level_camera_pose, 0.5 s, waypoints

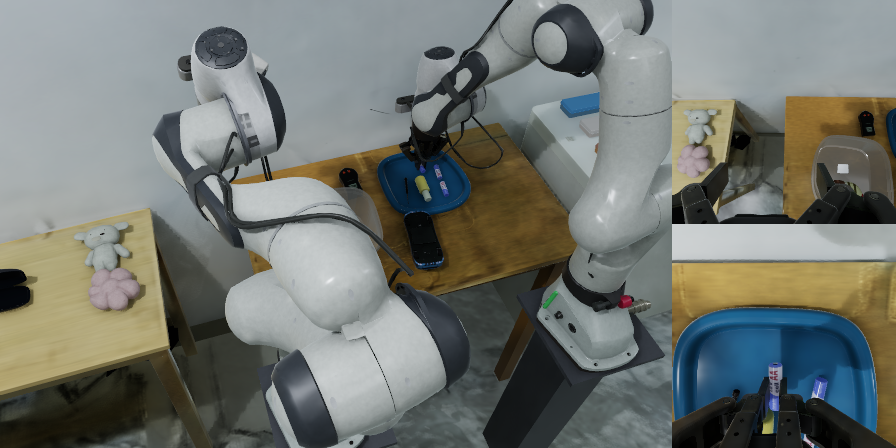R 231 1130 1160, 0 100 0, 95 0 30, 13. L -208 751 844, -15 87 48, 95 -1 31, 87. Camera 1164, 0 77 64, 100 0 0
R558783540500600500595500530013 L448688461485587548595499531087

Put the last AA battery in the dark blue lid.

R558786540500600500594500533000 L448688461485587548595499531088
